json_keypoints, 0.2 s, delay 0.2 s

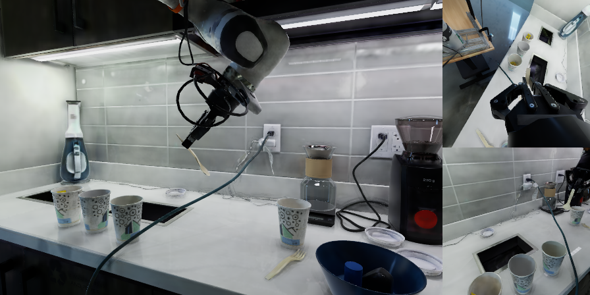R 525 199 275, -45 50 -74, 52 82 24, 10. Camera 254 -402 327, 52 85 -10, 85 -53 0
{"arm": {"points": [578.1, 138.6, 364.0, 516.7, 186.2, 271.2, 532.5, 211.0, 278.5]}}

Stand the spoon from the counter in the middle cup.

{"arm": {"points": [504.3, 184.3, 354.1, 438.7, 252.3, 279.5, 453.8, 265.3, 280.8]}}
